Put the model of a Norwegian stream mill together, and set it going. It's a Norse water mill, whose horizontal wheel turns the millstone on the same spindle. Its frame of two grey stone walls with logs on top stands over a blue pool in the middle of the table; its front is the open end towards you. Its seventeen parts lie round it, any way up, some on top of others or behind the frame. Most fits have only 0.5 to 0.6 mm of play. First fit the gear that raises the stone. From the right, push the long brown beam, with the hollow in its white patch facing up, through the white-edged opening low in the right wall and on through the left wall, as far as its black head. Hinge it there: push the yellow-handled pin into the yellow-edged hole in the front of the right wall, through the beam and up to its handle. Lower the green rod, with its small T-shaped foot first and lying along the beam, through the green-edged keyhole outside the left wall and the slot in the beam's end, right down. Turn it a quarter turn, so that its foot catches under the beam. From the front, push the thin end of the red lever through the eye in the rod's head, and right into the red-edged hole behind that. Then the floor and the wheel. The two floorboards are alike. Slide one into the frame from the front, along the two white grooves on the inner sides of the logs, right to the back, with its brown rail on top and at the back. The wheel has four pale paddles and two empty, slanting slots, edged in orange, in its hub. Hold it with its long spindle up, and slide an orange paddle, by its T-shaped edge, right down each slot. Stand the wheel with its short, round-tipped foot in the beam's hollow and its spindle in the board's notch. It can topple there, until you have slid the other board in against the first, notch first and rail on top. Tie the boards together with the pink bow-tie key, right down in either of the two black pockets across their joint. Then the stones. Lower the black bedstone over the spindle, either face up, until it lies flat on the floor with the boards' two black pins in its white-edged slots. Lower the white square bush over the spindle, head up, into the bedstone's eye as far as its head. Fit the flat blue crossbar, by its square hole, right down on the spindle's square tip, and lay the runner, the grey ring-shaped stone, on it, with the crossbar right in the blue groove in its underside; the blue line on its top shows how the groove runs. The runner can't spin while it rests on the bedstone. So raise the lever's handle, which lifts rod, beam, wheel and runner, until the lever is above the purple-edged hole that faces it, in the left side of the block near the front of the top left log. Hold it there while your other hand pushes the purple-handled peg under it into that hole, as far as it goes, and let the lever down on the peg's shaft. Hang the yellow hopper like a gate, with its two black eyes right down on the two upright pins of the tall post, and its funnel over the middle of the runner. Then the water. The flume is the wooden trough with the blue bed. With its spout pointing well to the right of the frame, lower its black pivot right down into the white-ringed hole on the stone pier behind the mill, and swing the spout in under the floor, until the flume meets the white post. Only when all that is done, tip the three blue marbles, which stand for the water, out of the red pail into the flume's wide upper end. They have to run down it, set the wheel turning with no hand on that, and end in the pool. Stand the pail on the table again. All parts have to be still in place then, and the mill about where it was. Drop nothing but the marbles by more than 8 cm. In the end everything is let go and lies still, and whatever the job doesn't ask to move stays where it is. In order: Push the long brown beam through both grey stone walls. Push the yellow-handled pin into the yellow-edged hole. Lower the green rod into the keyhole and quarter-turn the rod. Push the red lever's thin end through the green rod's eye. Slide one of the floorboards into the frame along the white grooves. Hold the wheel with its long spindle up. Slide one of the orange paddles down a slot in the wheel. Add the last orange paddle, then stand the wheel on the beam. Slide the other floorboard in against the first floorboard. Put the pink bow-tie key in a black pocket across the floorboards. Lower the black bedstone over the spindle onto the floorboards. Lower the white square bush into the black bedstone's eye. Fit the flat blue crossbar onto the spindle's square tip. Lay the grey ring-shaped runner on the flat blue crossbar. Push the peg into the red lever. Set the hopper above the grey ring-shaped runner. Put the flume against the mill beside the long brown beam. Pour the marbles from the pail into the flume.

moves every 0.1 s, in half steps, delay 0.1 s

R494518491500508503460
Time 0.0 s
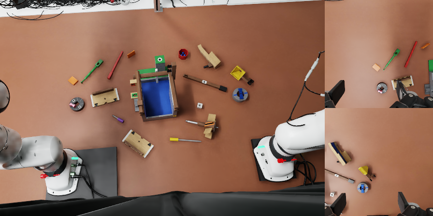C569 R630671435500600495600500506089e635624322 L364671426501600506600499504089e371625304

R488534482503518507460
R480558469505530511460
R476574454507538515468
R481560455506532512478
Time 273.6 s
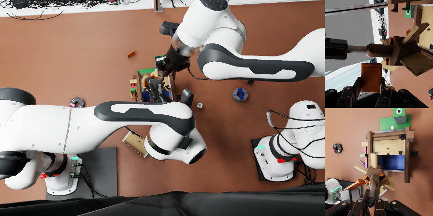C569 R499686354466594496593534513013e633622311 L483692350454531583494593463037e404629283

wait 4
L502502501503502500490
L502504504
L504506505
L503508507506504499490
L504510508506504499490
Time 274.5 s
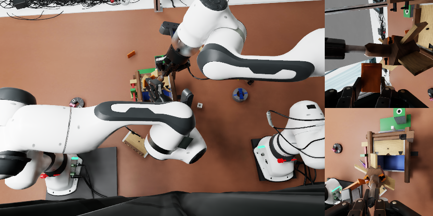C569 R499686354466594496593534513013e633622311 L483693350454531583494592462037e404629283

L505510511508504499490
L506510512508506499490
L507510515510506497490
L505508513510506497490
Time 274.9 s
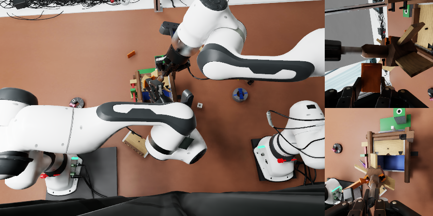C569 R499686354466594496593534513013e633622311 L483694350453530583493592462037e405629283

L505504513510506497490
L504504512510506497490
L504502512508506496490
L504502512508506496490
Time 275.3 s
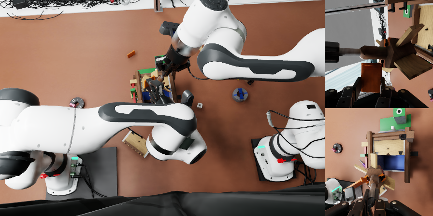C569 R499686354466594496593534513013e633622311 L483695350453530583493593463037e406630283

L504500512507506497490
L503502510505506496490
L503504507502504497490
L502502504
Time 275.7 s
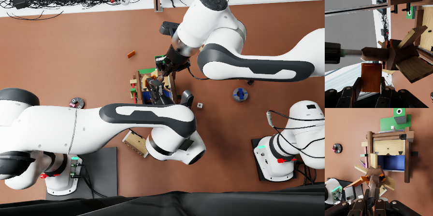C569 R499686354466594496593534513013e633622311 L483695351454527585494594466037e406630283

hold
hold
L498496499
L498496499
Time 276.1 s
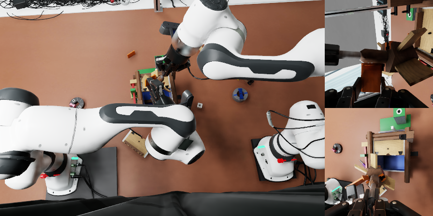C569 R499686354466594496593534513013e633622311 L484695352455527585494594467037e406629283

hold
hold
hold
hold
